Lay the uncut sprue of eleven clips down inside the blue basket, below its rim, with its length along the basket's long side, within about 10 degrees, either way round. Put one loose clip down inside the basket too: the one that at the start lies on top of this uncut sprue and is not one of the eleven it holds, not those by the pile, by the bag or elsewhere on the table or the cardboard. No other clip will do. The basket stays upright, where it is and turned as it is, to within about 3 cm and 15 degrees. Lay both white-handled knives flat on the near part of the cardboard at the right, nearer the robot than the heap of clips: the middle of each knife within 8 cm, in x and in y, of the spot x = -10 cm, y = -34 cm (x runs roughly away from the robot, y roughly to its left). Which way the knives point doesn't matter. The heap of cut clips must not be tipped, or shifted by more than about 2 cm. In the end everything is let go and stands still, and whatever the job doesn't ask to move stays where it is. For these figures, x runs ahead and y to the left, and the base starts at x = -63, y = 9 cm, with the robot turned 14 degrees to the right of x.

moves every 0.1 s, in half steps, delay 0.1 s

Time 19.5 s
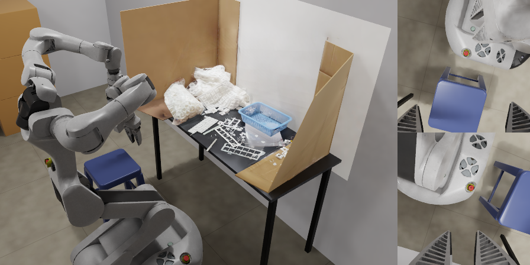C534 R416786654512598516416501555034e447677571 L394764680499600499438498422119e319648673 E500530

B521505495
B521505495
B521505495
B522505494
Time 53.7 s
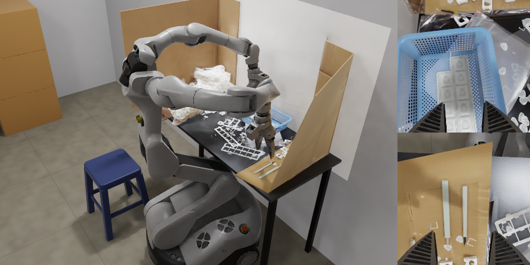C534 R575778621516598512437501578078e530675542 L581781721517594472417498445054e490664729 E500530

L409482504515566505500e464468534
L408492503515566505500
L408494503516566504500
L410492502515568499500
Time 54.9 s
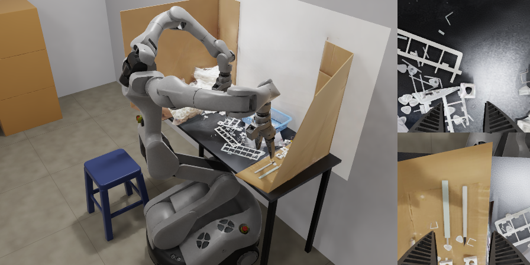C534 R575778621516598512437501578078e530675542 L529792727498600502423497563056e469648743 E500530

L490522498
L496508499
hold
hold
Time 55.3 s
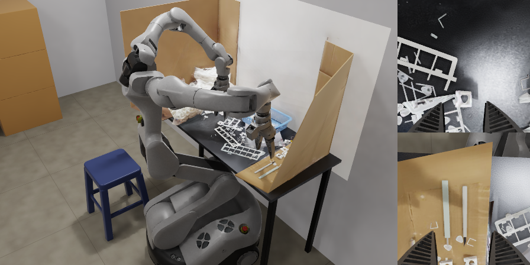C534 R575778621516598512437501578078e530675542 L527795726497600501423497564056e470651744 E500530

L501512498499500497495
L501520498499500497495
L499534497
L498544499
L498538499
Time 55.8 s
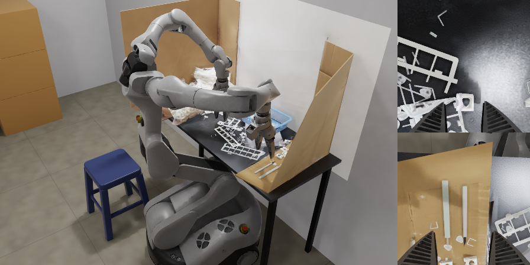C534 R575778621516598512437501578078e530675542 L527799726499600500423499564050e470652745 E500530

L500530500
L502518501
L502510501
L502504501
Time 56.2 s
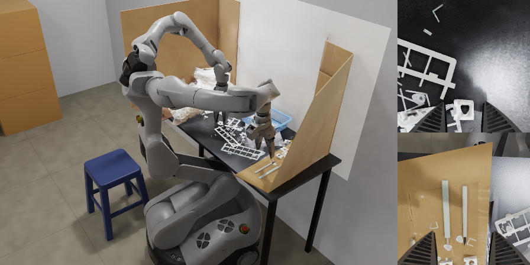C534 R575778621516598512437501578078e530675542 L526805726498600501423498564050e473656744 E500530

hold
L504502501500500500460
L504502501500500500460
L496502505502500501470
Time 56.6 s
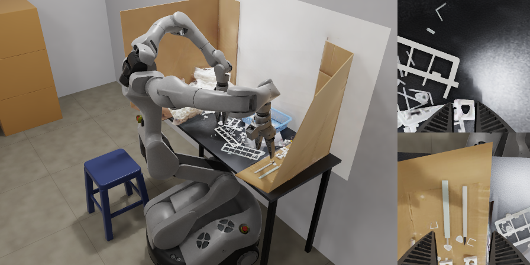C534 R575778621516598512437501578078e530675542 L527805725499600500423499564029e473656744 E500530

L495502502502500501475
L495502502501500503475
L495502502501500503475
L495488502
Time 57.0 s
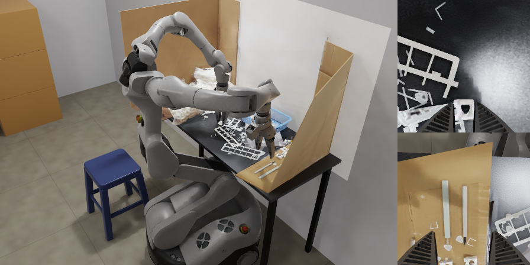C534 R575778621516598512437501578078e530675542 L527805725499600501423499564027e473656744 E500530

L495476502
L498456499
L501440498
L503446497
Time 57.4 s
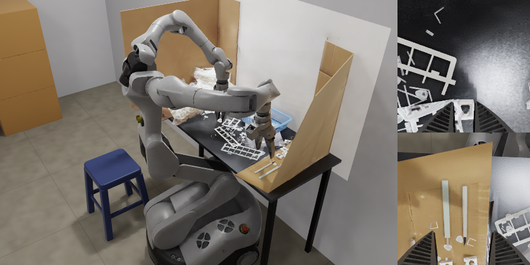C534 R575778621516598512437501578078e530675542 L526800726498600502423497564027e471653744 E500530

L503458497e478486509
L501478496e484496509
L499492497
hold
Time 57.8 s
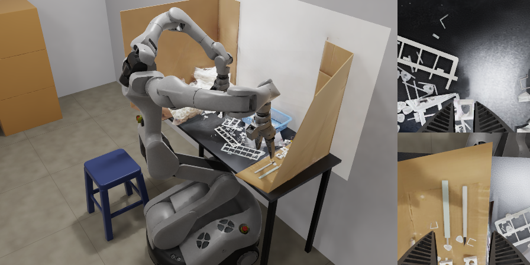C534 R575778621516598512437501578078e530675542 L527794726498600501423498563027e468650745 E500530

hold
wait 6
L512488502
L523478506
L547458513504504495490
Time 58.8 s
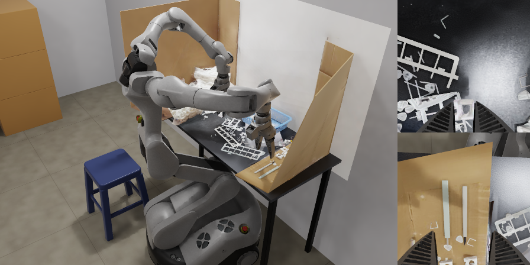C534 R575778621516598512437501578078e530675542 L528792726498600501423498564027e468650745 E500530

L562444518509506493490
L591440524516510486490
L613444530517512483490
L626466535519512483490
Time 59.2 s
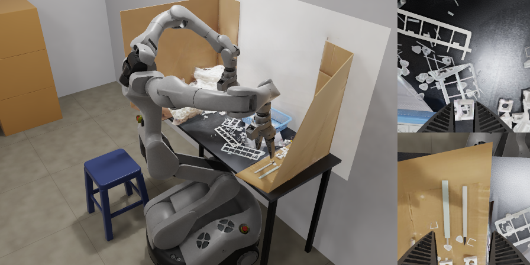C534 R575778621516598512437501578078e530675542 L543781731506599509427498568026e472646740 E500530

L630490534519512483490
L629506532516514485490
L628508529514512486490e562550458
L620530526506506494490e575578444
